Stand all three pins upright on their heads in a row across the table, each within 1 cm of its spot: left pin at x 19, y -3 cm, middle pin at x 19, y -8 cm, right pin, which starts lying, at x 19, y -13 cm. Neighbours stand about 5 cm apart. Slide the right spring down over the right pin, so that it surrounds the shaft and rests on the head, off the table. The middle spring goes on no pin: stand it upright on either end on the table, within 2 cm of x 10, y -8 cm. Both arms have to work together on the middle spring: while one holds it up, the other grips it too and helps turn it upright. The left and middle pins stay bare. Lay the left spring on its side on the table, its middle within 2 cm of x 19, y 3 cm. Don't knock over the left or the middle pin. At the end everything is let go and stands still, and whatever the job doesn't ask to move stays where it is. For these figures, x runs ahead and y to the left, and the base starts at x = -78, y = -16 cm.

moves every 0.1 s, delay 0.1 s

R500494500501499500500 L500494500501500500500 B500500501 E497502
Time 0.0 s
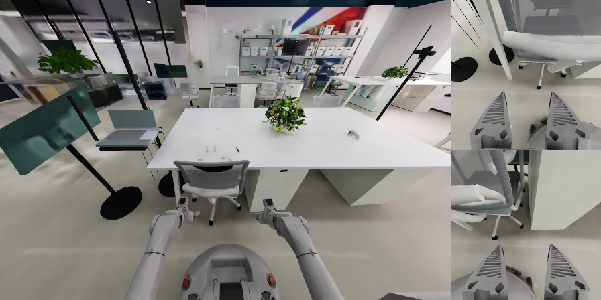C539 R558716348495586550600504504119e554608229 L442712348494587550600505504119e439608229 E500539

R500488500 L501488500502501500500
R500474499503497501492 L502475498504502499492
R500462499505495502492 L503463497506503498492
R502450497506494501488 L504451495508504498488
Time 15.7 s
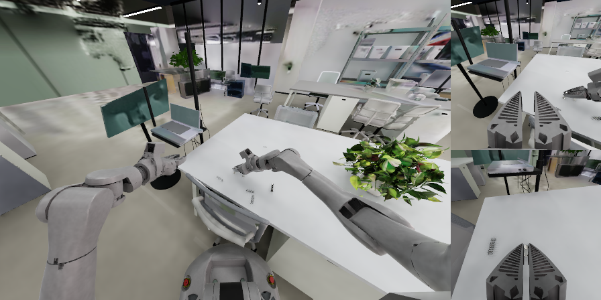C538 R520661398453572552575501567011e591596279 L451609371521548585597500476034e421603230 E500539

R500501499500499500494
R500501499500500500495
R499502499500500499495
R499502499500500499504
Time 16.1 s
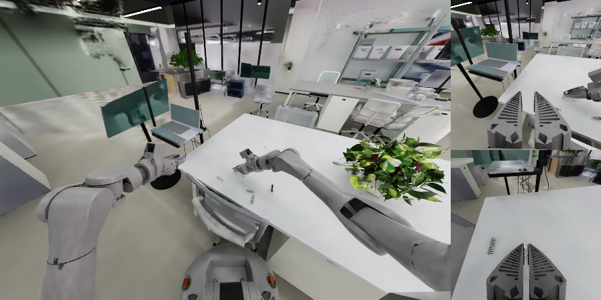C538 R520661398453571552575501567010e591596279 L451609371521548585597500476034e421603230 E500539

R499502498
R500501498
R500502498
R500502499
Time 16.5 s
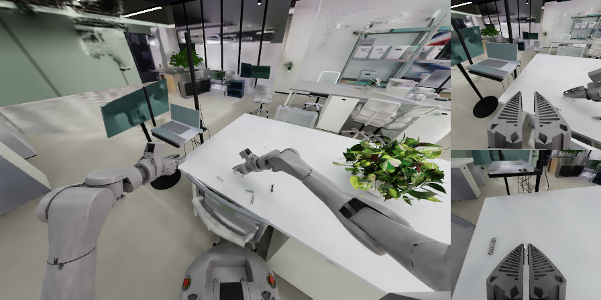C538 R520660398453571552575501567010e591596279 L451609371521548585597500476034e421603230 E500539

R500502499
R500496499
R501490499
R512483510500504500500
R524482519499508500500
R535489529499512500500
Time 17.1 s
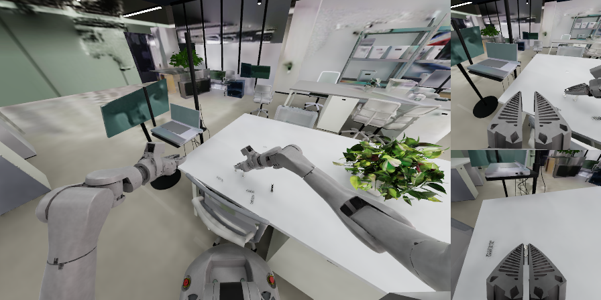C538 R524656401455572554577501564010e591596280 L451609371521548585597500476034e421603230 E500539

R543497536500515500500
R536506530500513500500
R526511523500510501500
R514512514500505501500
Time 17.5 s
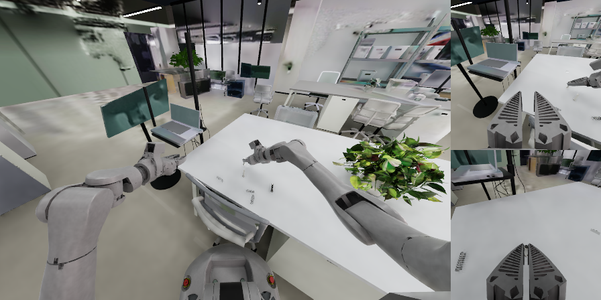C538 R539655414466572561588501548010e588594284 L451609371521548585597500476034e421603230 E500539

R505513506
R499511501
R498508499
R498506499
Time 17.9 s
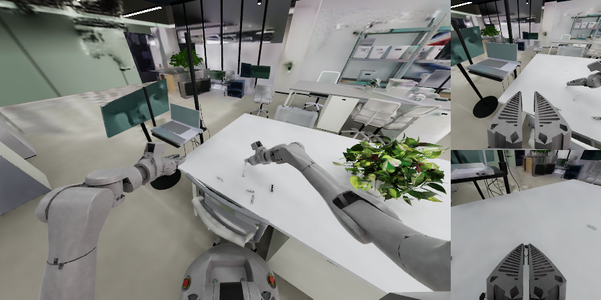C538 R542659417467571562589502545010e586594284 L451609371521548585597500476034e421603230 E500539

R498506498
R498504498
R498503498
R497503498500500499518
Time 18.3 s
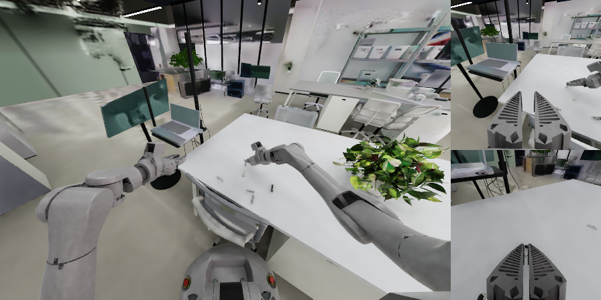C538 R542660417467571562589502545010e586595284 L451609371521548585597500476034e421603230 E500539

R498503498500500499518
R499502498500500500511
R500502498
hold
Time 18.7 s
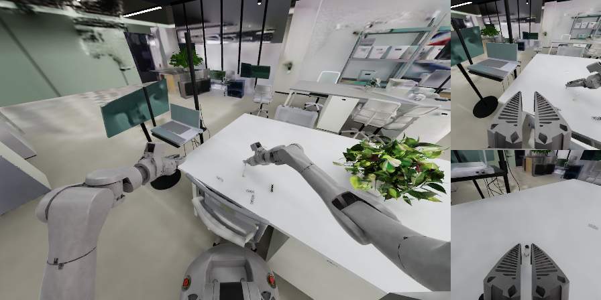C538 R541661416467571562589502545026e586595284 L451609371521548585597500476034e421603230 E500539

hold
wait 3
R502494498
R504488495
R506479482500498500500
